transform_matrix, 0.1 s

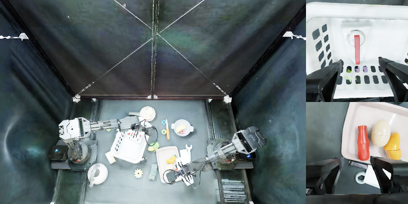R -121 -169 77, -2 12 -99, 93 38 2, 47. L 114 112 119, -2 2 -100, -97 25 2, 60. Camera -227 25 1247, 45 -2 -89, 0 -100 2
right matrix: -0.375 0.927 -0.021 -0.121 0.919 0.375 0.118 -0.169 0.118 0.025 -0.993 0.077; gripper: 0.047
left matrix: -0.254 -0.967 -0.019 0.114 -0.967 0.254 0.024 0.112 -0.018 0.025 -1.000 0.119; gripper: 0.060

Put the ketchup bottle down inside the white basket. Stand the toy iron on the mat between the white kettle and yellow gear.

right matrix: -0.376 0.926 -0.016 -0.109 0.917 0.375 0.136 -0.168 0.132 0.036 -0.991 0.056
left matrix: -0.255 -0.967 -0.018 0.119 -0.967 0.255 0.004 0.112 0.001 0.018 -1.000 0.103; gripper: 0.038
